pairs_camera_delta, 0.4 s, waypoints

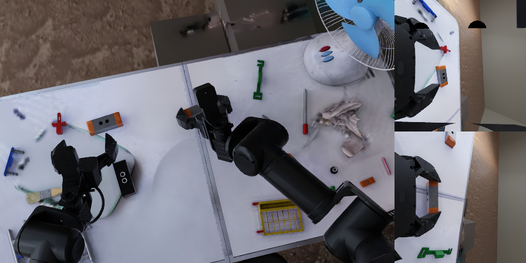R 1 -78 1194, -29 -37 88, 91 -38 14, 96. L -297 14 1109, -15 -60 79, 99 -16 7, 107. Camera 1112, 0 -34 -94

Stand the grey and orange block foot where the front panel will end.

R: position x=-5 y=-7 z=-35 rotation rx=+0.2 ry=-0.2 rz=-0.2 grip=-41 | L: position x=+32 y=-4 z=-15 rotation rx=+4.9 ry=-7.1 rz=+5.7 grip=-1
